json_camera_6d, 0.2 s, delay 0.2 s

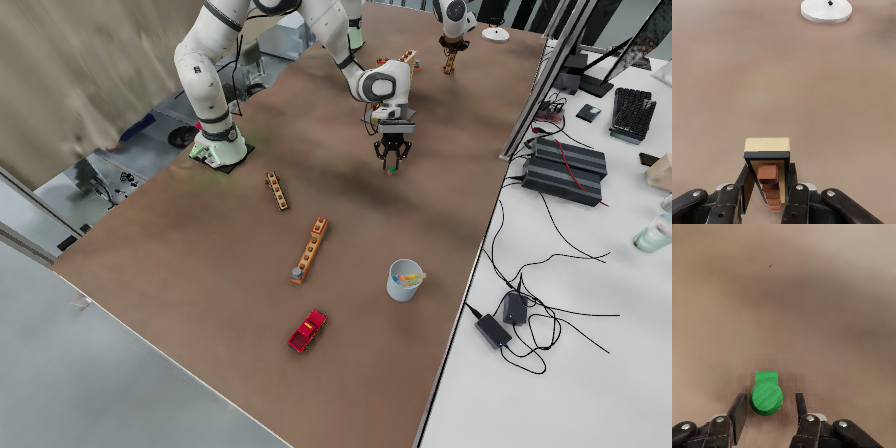R 208 -219 1158, 0 91 41, -100 -1 2, 45. L 573 -848 1477, 34 -11 93, 89 37 -28, 31. Camera 850, -1 -58 -82
{"right": {"position": [0.208, -0.219, 1.158], "rotation": [-0.022, 0.415, -0.910, -1.000, -0.013, 0.018], "gripper": 0.045}, "left": {"position": [0.573, -0.848, 1.477], "rotation": [0.316, -0.923, -0.221, 0.886, 0.370, -0.280], "gripper": 0.031}}

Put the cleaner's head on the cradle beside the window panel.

{"right": {"position": [0.213, -0.215, 1.163], "rotation": [-0.021, 0.424, -0.906, -1.000, -0.004, 0.021], "gripper": 0.002}, "left": {"position": [0.572, -0.848, 1.477], "rotation": [0.316, -0.923, -0.221, 0.886, 0.370, -0.279], "gripper": 0.000}}
